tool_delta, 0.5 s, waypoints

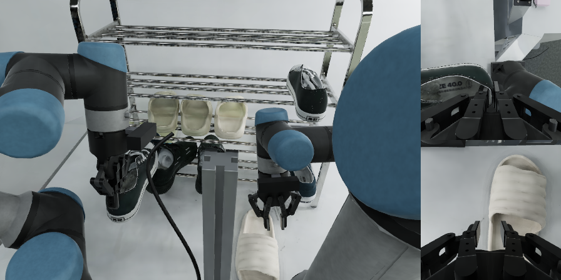R 171 595 481, 10 95 -30, -99 11 2, 30. L -197 423 403, -5 97 -25, -11 -26 -96, 6. Camera 693, 0 57 82, 100 0 0

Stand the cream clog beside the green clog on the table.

R456506461510471452501 L500500500500500500494
